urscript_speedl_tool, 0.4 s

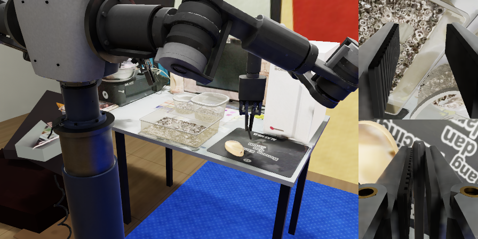R 257 442 986, 2 100 5, 100 -2 -9, 7. L -125 341 1258, 31 95 -3, 11 0 99, 30. Camera 539, 0 39 92, 100 0 0

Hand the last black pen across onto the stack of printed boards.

speedl(in_tool([0.063, -0.024, 0.002, -0.01, 0.06, 0.20]), a=5) # right
rq_move(248) # right
speedl(in_tool([0.000, 0.000, 0.000, 0.00, 0.00, 0.00]), a=5) # left
rq_move(147) # left
